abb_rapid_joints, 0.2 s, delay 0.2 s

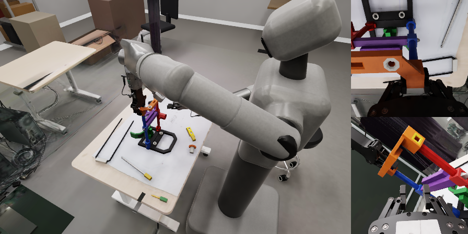R joints 0 38 -42 -109 81 -15 7, 439 -35 221, 79 59 13, 44 -42 -79, 25. L joints -114 7 132 -55 -25 -55 -68, 522 101 266, -2 -1 -100, -3 100 -1, 22. Camera 95 614 844, 32 -65 -69, -90 -44 0
T_ROB_R: MoveAbsJ [0.1,38.1,-41.9,-108.5,81.4,-15.1,7.1], vmax, fine, tool0;
T_ROB_R: g_MoveTo 24.8;
T_ROB_L: MoveAbsJ [-114.5,7.2,132.0,-54.7,-24.9,-54.9,-68.0], vmax, fine, tool0;
T_ROB_L: g_MoveTo 22.0;

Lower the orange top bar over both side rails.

T_ROB_R: g_MoveTo 25.4;
T_ROB_L: MoveAbsJ [-113.7,7.3,132.1,-55.0,-23.6,-54.3,-66.7], vmax, fine, tool0;
T_ROB_L: g_MoveTo 0.0;
